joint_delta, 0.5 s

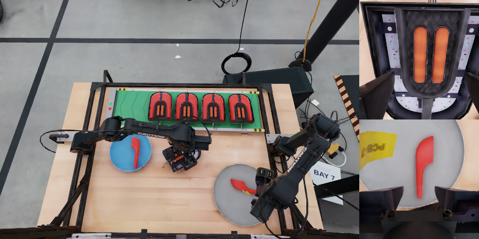R joints 54 92 62 -67 0 -112, -198 -315 87, 11 -3 -99, 96 -24 11, 60. L joints -3 137 121 -76 0 147, -33 1 64, -1 2 -100, 87 49 0, 70. Camera -299 3 1034, 41 1 -91, 1 -100 0

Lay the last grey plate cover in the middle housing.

R500500500500500500501 L501500575430500501510
